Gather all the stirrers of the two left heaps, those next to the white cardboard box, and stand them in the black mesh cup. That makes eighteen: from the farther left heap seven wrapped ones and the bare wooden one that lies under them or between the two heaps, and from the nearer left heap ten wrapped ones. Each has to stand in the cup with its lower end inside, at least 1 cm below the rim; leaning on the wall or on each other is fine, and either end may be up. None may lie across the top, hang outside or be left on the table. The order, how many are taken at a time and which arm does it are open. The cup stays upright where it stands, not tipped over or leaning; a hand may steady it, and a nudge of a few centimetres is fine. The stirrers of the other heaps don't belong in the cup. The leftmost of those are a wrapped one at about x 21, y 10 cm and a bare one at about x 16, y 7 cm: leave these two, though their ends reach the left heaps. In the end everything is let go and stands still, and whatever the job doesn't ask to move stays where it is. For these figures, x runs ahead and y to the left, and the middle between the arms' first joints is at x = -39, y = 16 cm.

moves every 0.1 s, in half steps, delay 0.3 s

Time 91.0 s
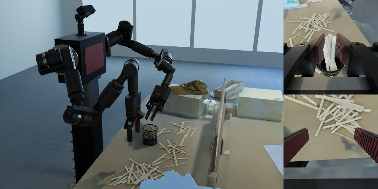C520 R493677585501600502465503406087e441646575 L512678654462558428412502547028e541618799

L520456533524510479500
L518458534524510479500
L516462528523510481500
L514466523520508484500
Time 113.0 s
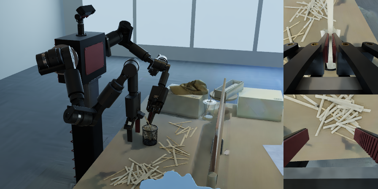C520 R493677585501600502465503406087e441646575 L511688650470568433409500541006e532632791

L503522508
L503522509
L504524511
L503518509
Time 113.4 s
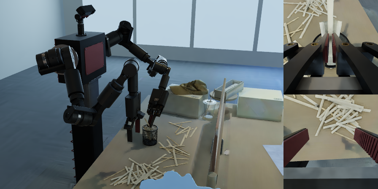C520 R493677585501600502465503406087e441646575 L512693652470568433409500541006e531634792

L502508506500498500515
L501502502500498500515
L500502500500500500511
hold
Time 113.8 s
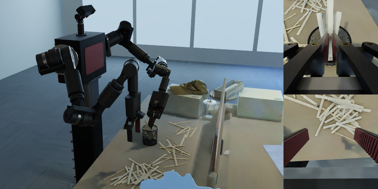C520 R493677585501600502465503406087e441646575 L512696653470568433409500541009e530636794

hold
hold
hold
L503482508502508495500
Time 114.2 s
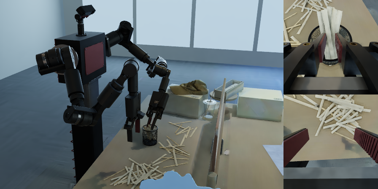C520 R493677585501600502465503406087e441646575 L512696653470568433409500541019e530636794

L505462515504514492500
L518442528506522487540
L528432539507528483540
L541434549507530483540
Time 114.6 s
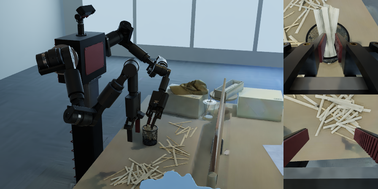C520 R493677585501600502465503406087e441646575 L512694655469570436411502546019e532633793

L548442559509530482530
L552446562509530482518
L552446562506530481509
L551446561507528483500
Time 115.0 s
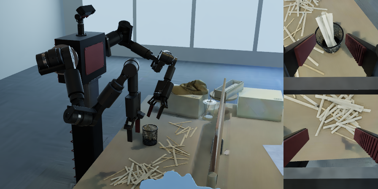C520 R493677585501600502465503406087e441646575 L519681666465578448425510566070e537622791

L548450559509528482500
L537460544506520487500
L528470531505514490500
L514484516502508495500
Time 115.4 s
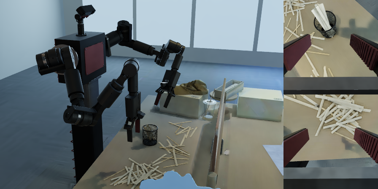C520 R493677585501600502465503406087e441646575 L529671680465585461444515582077e541611791

L504494505
hold
hold
hold
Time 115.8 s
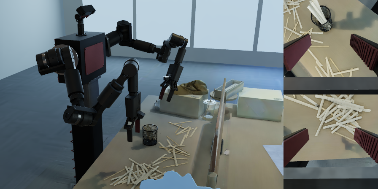C520 R493677585501600502465503406087e441646575 L533667684467588465450515585077e542606790

L505508502499502498500e500504500
L515532512501510491500e497512499
L528562524504520482500e492522496
L539588537507526476500e490534497
L544604548510534473500e487542498
L548614559511540471500e485546499
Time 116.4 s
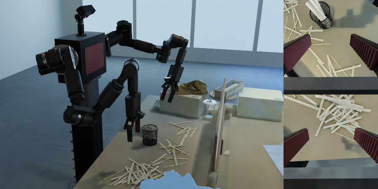C520 R493677585501600502465503406087e441646575 L536671685470589467457518588077e542608790

L549616566513542472500e482550504
L547612573516544473500e480550503
L540602573517546475500e480548503
L534588566518542479500e480544503
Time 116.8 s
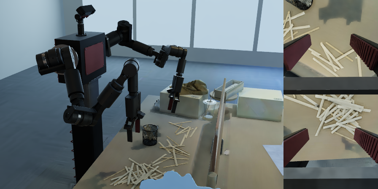C520 R493677585501600502465503406087e441646575 L548695698484597481492518598077e539617789

L527572558516534484500e481536500
L520552544511526490500e486528503
L511532526508516493500e492516501
L501512510504506499500e496506499
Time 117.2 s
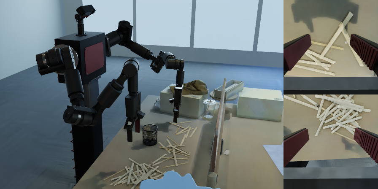C520 R493677585501600502465503406087e441646575 L556714711497600496526504596077e535625790

hold
hold
hold
hold
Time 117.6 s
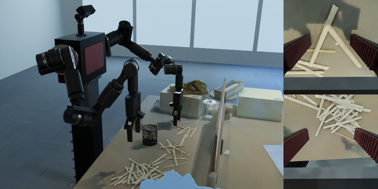C520 R493677585501600502465503406087e441646575 L557718715499600501533500594077e533629790

L500506500500496500500
L499510498500492500500
L499508498
L500508500
L500508500
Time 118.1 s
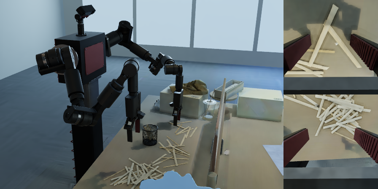C520 R493677585501600502465503406087e441646575 L557719715499600501530500595077e533629790

L500508500
L500506500
L498506501
L498506501
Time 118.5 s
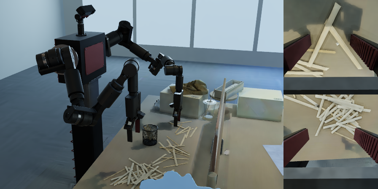C520 R493677585501600502465503406087e441646575 L557720715499600500530500596077e533629790

L501504502
L500502500500500500495
L500500500500500500495
L500498500500500500495
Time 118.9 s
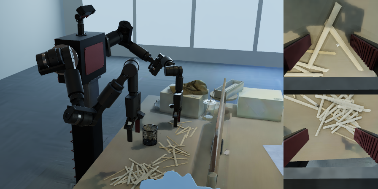C520 R493677585501600502465503406087e441646575 L557721715499600500530500596077e533629790

L500498500500500500492
L500498500500500500492
L500496500500500500492
L501496502500500500492
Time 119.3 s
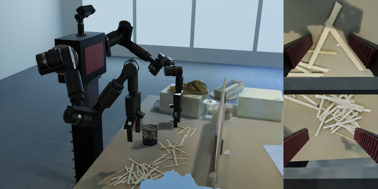C520 R493677585501600502465503406087e441646575 L557720714499600500530500595071e533629790

L501496502500500500492
L500496500500500500492
L498498501500500500492
L500496500500500500492
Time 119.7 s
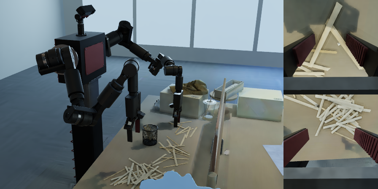C520 R493677585501600502465503406087e441646575 L557719714499600500530500595059e533629790

L501496502500500500492
L498498501500498500492
L498498501500500500492
L500498500500500500492
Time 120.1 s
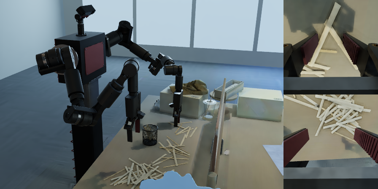C520 R493677585501600502465503406087e441646575 L557719714499600500530500595048e533629790

L500498500500500500492
L500498500500500500492
L501496502500500500492
L498498501500500500492
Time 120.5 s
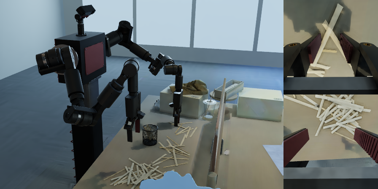C520 R493677585501600502465503406087e441646575 L557718714500600500530500595036e533629790

L500498500500500500492
L500498500500500500492
L500498500500500500492
L500500500500500500492
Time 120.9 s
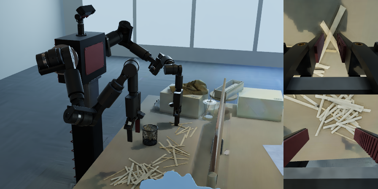C520 R493677585501600502465503406087e441646575 L557718714500600500530500595025e533629790

L501500502500500500493
L500498500500500500494
L500500500500500500495
L500500500500500500495
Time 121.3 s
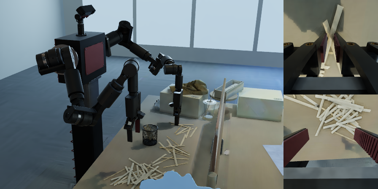C520 R493677585501600502465503406087e441646575 L557718714500600500530500595011e533629790

L500500500500500500495
L500500500500500500495
L500502500500500500495
L500502500500500500506
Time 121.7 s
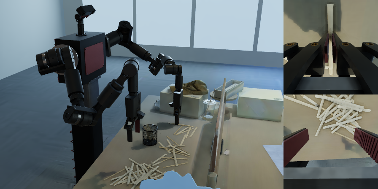C520 R493677585501600502465503406087e441646575 L557718715500600500530500595006e533629790

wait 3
L497482497
L495464491
L482460474496486508500
L472460457495472515500
L465460449493468517500
L460458442491468516500
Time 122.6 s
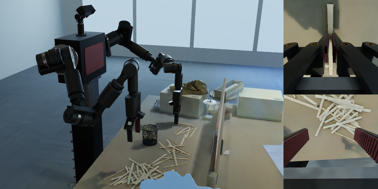C520 R493677585501600502465503406087e441646575 L556713713497600499525501597006e533627788

L462458441493470515500
L461460444493472515500
L460458442491470516500
L461458444491470516500
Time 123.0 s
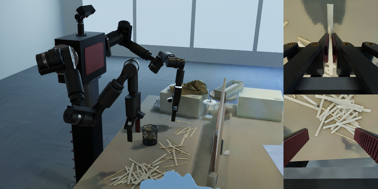C520 R493677585501600502465503406087e441646575 L548705702486599492500508600006e533624783

L463458443493470515500
L463460443493470515500
L461460444491470516500
L461460444491472516500
